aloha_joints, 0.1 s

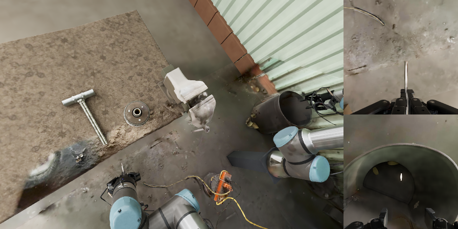R joints 4 -74 123 -140 -90 -7, 166 -773 401, 0 0 -100, 98 19 0, 60. L joints 89 -79 138 -159 -91 15, 428 429 394, 18 -2 -98, 28 96 3, 5. Camera 525 341 1128, 4 -32 -95, -51 -82 26
[1.550, -1.379, 2.413, -2.780, -1.591, 0.270, 0.05, 0.068, -1.284, 2.151, -2.436, -1.568, -0.119, 0.68]

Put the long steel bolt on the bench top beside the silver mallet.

[1.607, -1.569, 2.381, -2.569, -1.591, 0.274, 0.00, 0.068, -1.284, 2.151, -2.436, -1.568, -0.119, 0.69]
